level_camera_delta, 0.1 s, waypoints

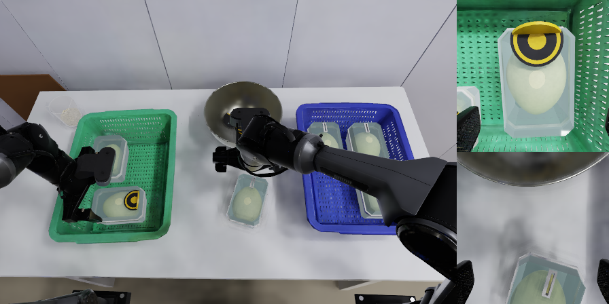R 23 602 312, -6 95 29, 100 7 0, 98. L -307 598 237, 17 99 -2, 3 -3 -100, 99. Camera 728, -3 87 50, 100 4 0

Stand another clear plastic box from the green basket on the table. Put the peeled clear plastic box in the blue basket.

R497504424496531503501 L500496503502502500501
